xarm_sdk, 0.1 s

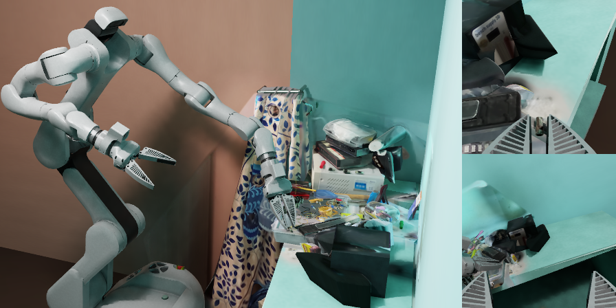R 344 -265 301, 92 1 -38, -10 -96 -28, 119. L 712 -49 81, 47 -53 -70, -82 -56 -13, 19. Camera 1074 -1599 916, -33 88 -34, 94 35 0
right.set_servo_cartesian([343.9, -265.5, 300.5, -144.2, -61.7, -38.7])
right.set_gripper_position(841)
left.set_servo_cartesian([712.3, -48.7, 80.6, -169.7, -44.3, -62.8])
left.set_gripper_position(137)

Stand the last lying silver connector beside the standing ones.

left.set_servo_cartesian([711.9, -48.2, 76.5, -169.1, -43.9, -63.6])
left.set_gripper_position(132)
